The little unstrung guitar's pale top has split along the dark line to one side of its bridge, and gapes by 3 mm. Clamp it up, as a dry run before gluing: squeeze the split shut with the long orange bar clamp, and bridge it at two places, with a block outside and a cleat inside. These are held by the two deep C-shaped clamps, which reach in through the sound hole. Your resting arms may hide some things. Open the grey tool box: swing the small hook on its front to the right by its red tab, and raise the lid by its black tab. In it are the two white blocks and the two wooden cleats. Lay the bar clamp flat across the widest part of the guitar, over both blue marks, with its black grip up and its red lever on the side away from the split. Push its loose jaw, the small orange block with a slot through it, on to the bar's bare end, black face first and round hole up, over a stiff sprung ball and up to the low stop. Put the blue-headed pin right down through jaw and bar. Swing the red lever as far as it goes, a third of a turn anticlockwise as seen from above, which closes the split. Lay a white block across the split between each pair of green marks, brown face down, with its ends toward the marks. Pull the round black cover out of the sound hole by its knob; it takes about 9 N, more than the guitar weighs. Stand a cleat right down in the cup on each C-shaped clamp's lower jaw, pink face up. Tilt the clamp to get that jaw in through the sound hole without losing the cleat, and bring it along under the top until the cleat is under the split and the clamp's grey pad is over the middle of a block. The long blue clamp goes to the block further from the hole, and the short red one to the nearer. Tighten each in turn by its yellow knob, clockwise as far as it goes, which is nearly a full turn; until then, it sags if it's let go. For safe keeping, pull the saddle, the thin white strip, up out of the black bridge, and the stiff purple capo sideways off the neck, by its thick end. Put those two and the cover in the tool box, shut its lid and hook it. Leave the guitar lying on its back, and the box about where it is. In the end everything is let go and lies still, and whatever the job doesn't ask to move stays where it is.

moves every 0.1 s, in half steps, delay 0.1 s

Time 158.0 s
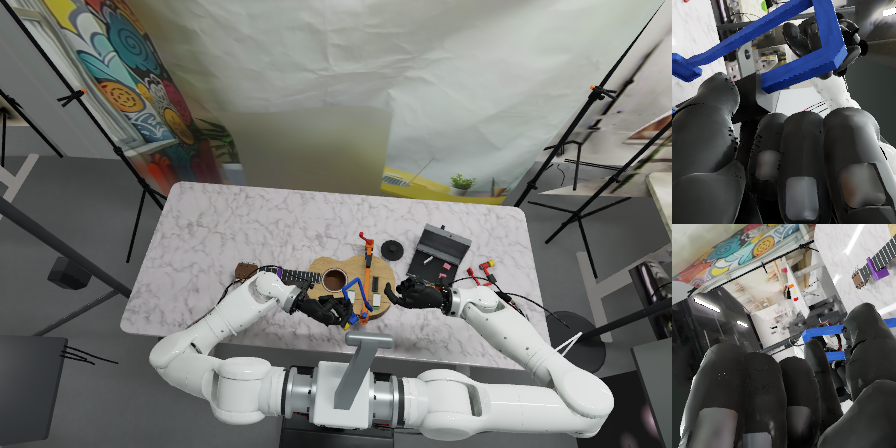C560 R546764348437570535576565505029e633720265 L510778337578547542561461431016e394765294

R545504549471528512500e495464516
R550508551471530514500e493464519
R552510555471530514500e492464523
R554514556473532512500e492464525
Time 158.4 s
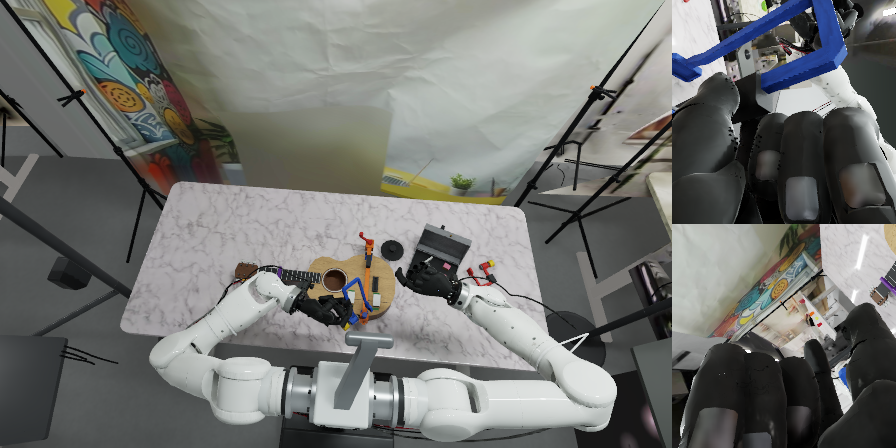C560 R556764359437570533565571474029e631712269 L510778337578547542561461431016e394765294

R558514556473532512500e490464527
R560518556473534512500e488466529
R564522558473534510500e486468531
R564524556475534510500e484470533
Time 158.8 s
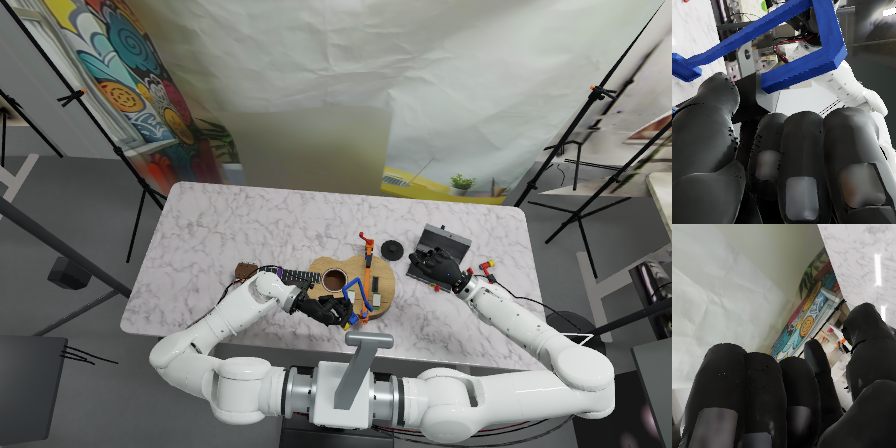C560 R566766370437570533550569448029e630706274 L510778337578547542561461431016e394765294

R566524554477536510500e482470535
R566528552477536510500e481472537
R568530549477536510500e481476539
R567532545478536507500e479478540
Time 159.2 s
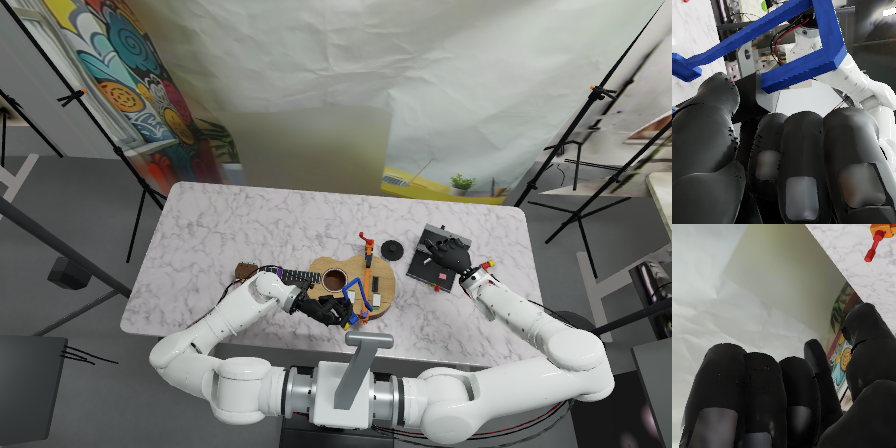C560 R579771381440572536528561425029e626700281 L510778337578547542561461431016e394765294

R565532544478536507500e477480542
R565534540478536507500e475484544
R563534538480536507500e473486546
R558536534482536507500e473490546
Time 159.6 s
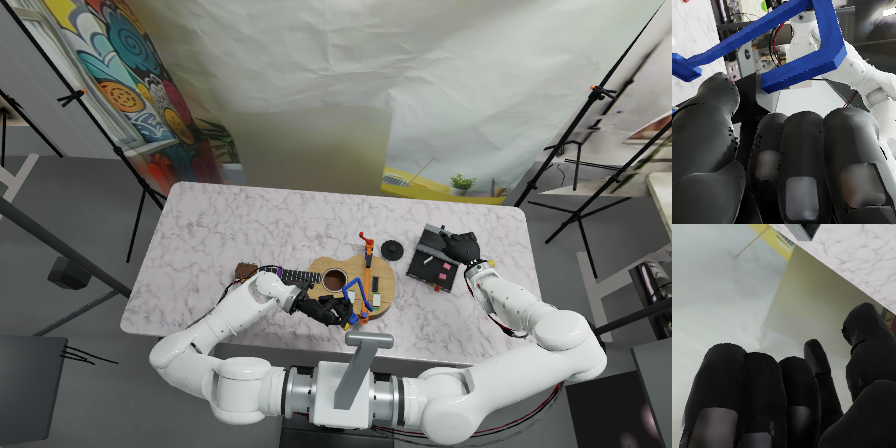C560 R595778391446574540497546411029e620695291 L510778337578547542561461431016e394765294

R556536530484534507500e471494546
R552536527485534509500e469496546
R548538523485534509500e469498546
R541538519484532507500e469502544
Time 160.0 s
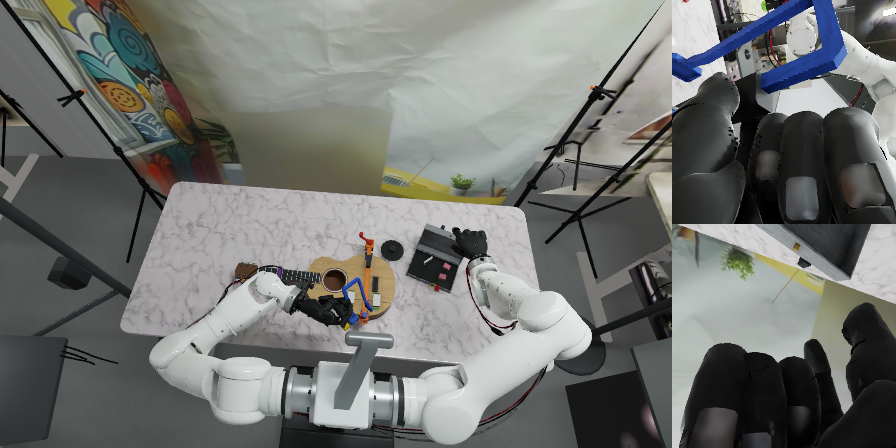C560 R606785397452575544473536410029e615693299 L510778337578547542561461431016e394765294

R539538517486532507500e467504544
R535538516488532507500e467508544
R529540510488530507500e467510542
R522540506489530509500e465512541
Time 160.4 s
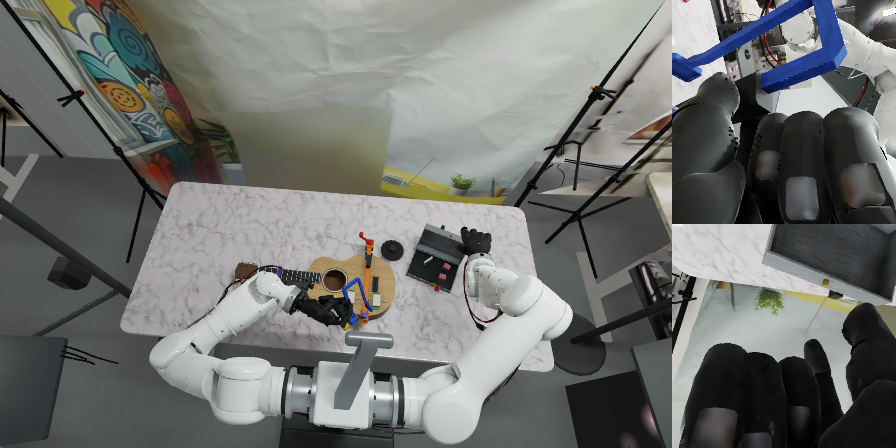C560 R614793400458577548450524417029e608694309 L510778337578547542561461431016e394765294

R518542505491530509500e465514539
R512542503491528509500e465516539
R508542501491528509500e464518535
R504540500493528509500e466518532
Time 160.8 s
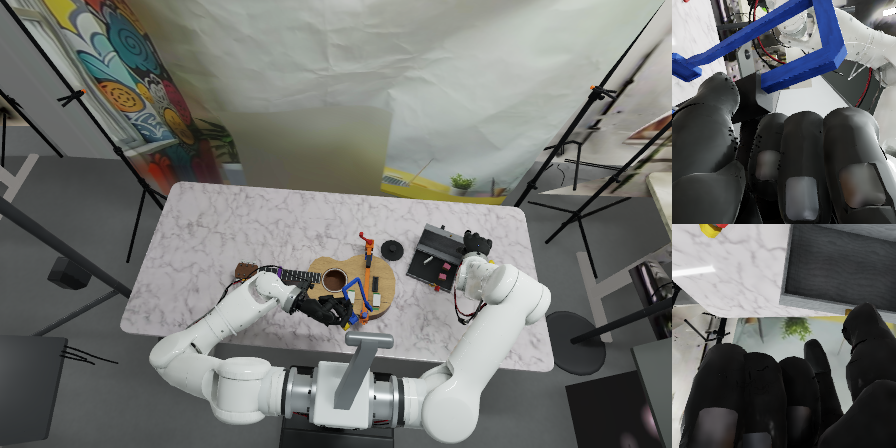C560 R618803400464578551428512431029e599697318 L510778337578547542561461431016e394765294

R500542496493526509500e466520530
R496542494493524509500e466520528
R491542493493524509500e466520526
R487542491493522509500e468522524
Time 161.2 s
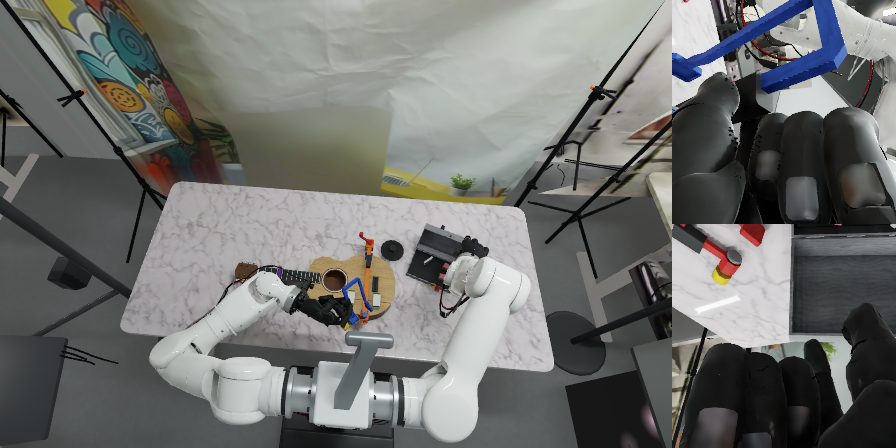C560 R618812399469579553416503447029e592701324 L510778337578547542561461431016e394765294

R485542489493522509500e467522522
R483540489495522508500e469522520
R481538487495520508500e471522518
R479538487495518508500e471522516
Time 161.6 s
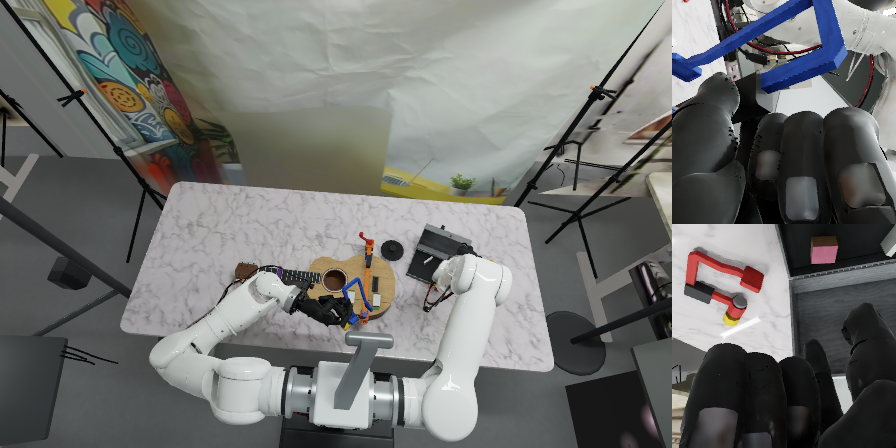C560 R615820396472580554409495460029e586705328 L510778337578547542561461431016e394765294

R479536487497516508500e473522516
R477536486497516508500e475520514
R477534486497516508500e477518512
R477530488497514508500e479518509
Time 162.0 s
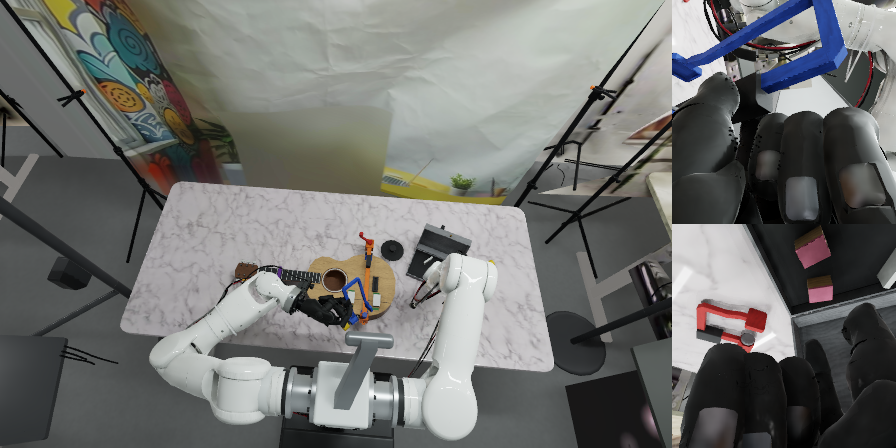C560 R610828392475580555404487474029e580709332 L510778337578547542561461431016e394765294

R479526489496512506500e481516509
R481524489496510504500e482514507
R481522489496510504500e484514507
R483520491498510504500e486512505
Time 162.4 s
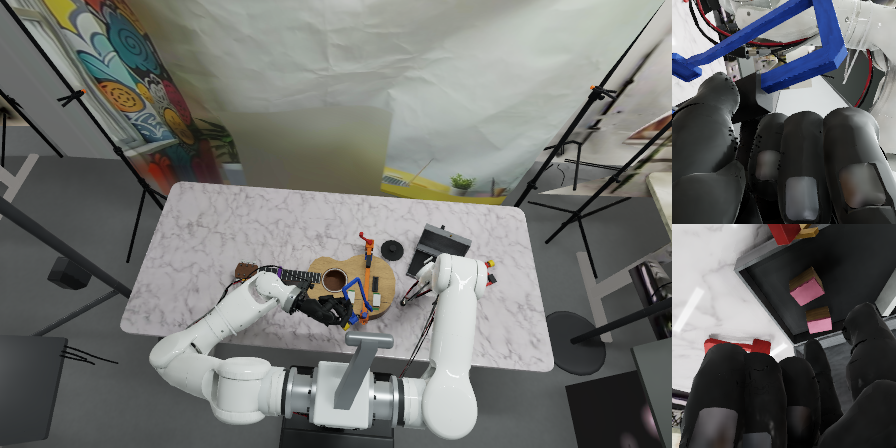C560 R606834389476580555403482483029e576712333 L510778337578547542561461431016e394765294

R485516493498506504500e488510505
R490512495498504504500e492506503
R494508498e494506502
R498504500500504500500e496504502
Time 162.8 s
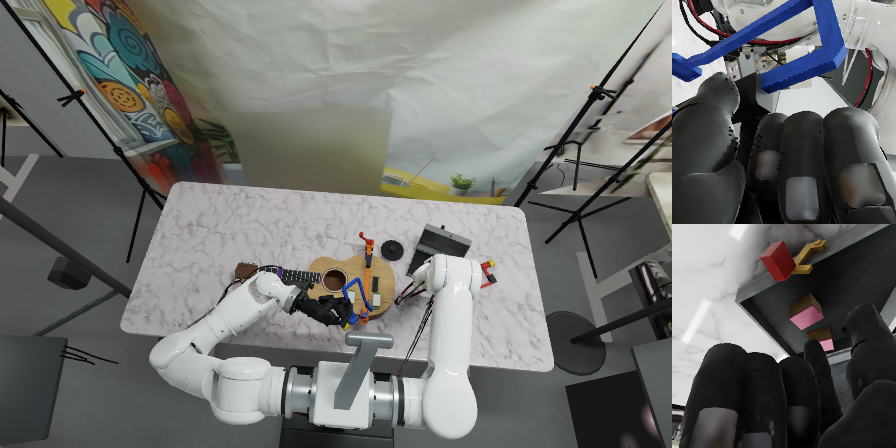C560 R603837388476580554403479488029e574714334 L510778337578547542561461431016e394765294

Re498502500
hold
hold
hold
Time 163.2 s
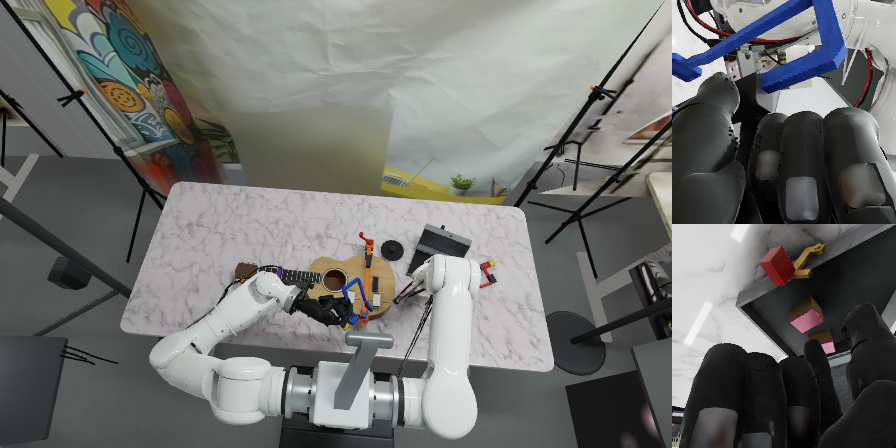C560 R603837387476580555403479489029e574714334 L510778337578547542561461431016e394765294

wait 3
R500516500
R500534500
R500536500
R500528502
R500520504
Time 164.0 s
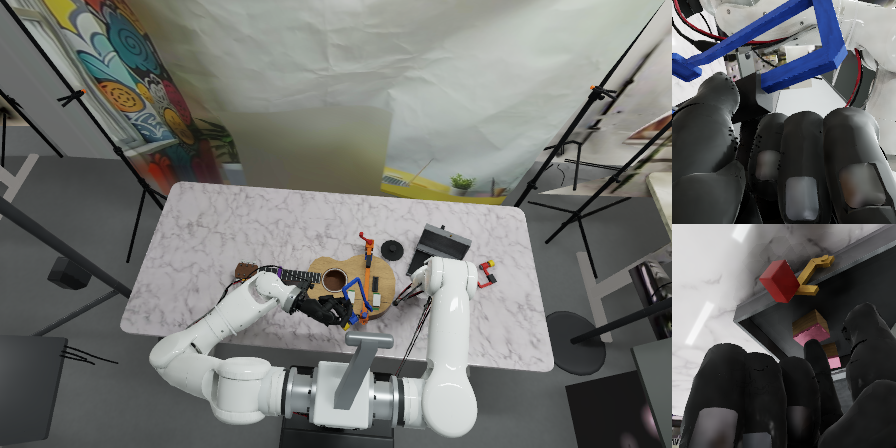C560 R603843387477581554403479490029e574720335 L510778337578547542561461431016e394765294

R498518502
R498512500
R496510494
R492510495498484504500
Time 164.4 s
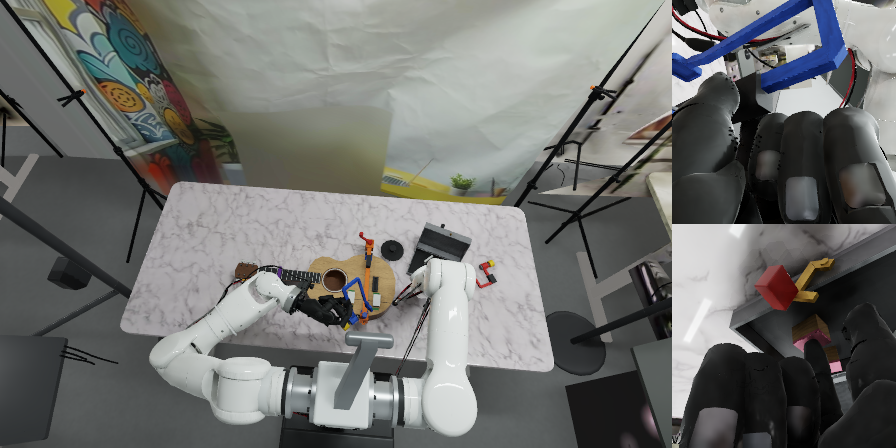C560 R604844389478580556403480489029e574722335 L510778337578547542561461431016e394765294

R488510499498470502500
R488510497498466502500
R486510497498466502500
R486510495496466502500
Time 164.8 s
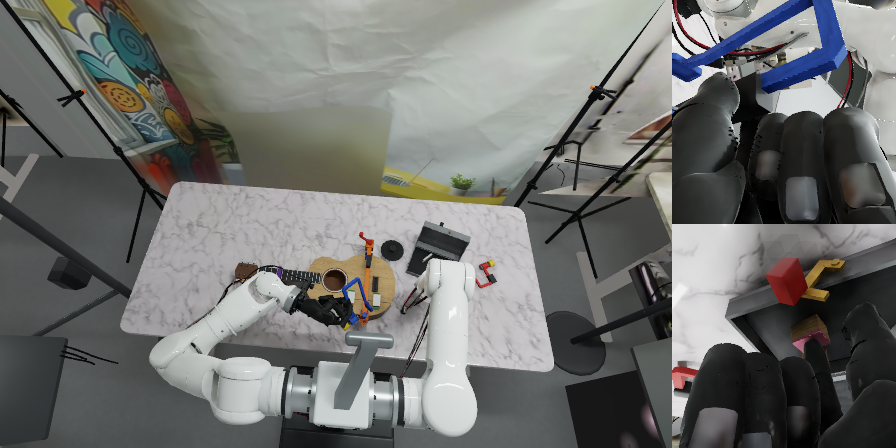C560 R603844391467579551407481469029e574722335 L510778337578547542561461431016e394765294

R486510497496464502500
R488510497496464502500
R490510497496466502500e516506497
R488510499496464502500e520508497
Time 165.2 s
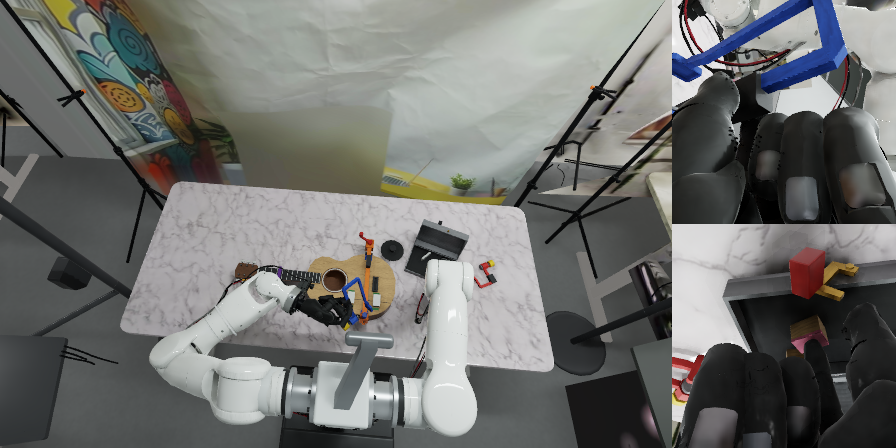C560 R601844393456580540418482446029e574723335 L510778337578547542561461431016e394765294

R488510501496466504500
R490510501496466502500
R492510501496464500500
R494510500496464500500
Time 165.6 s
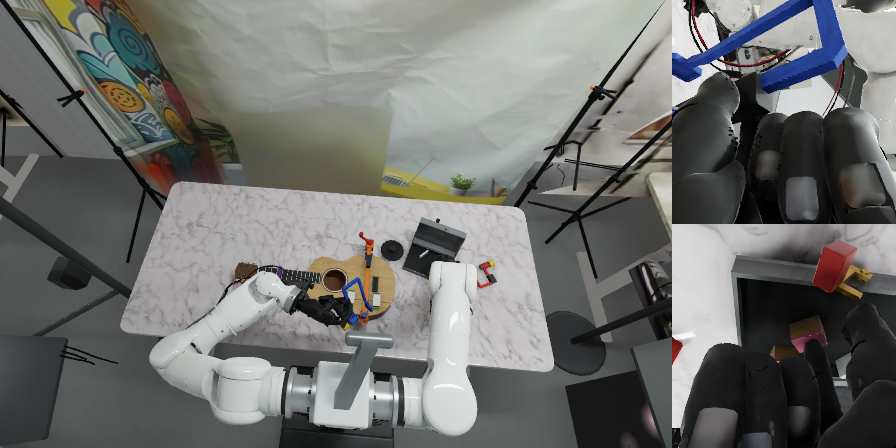C560 R600844395446580528434481427029e577724334 L510778337578547542561461431016e394765294

R494510502496466502500e536514492
R494510502496466502500e571508479
R492510505498466502500
R490508501498482502500
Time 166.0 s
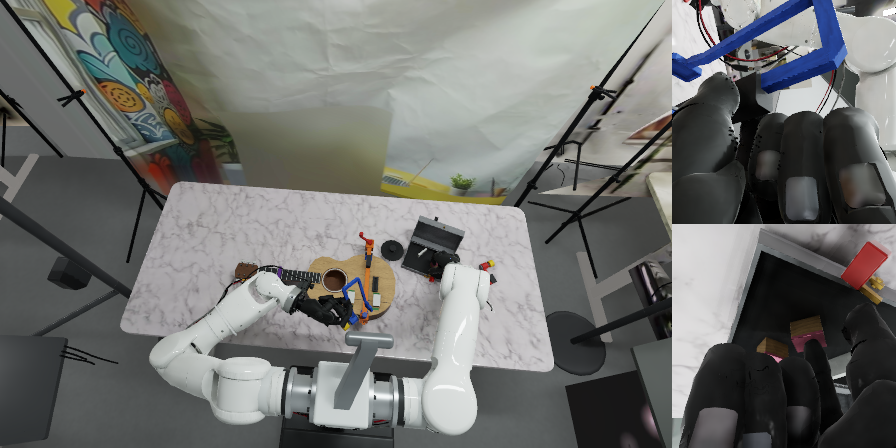C560 R600844397442581512456481412029e585726332 L510778337578547542561461431016e394765294

R488508499
R489510493
R497510490
R497510490
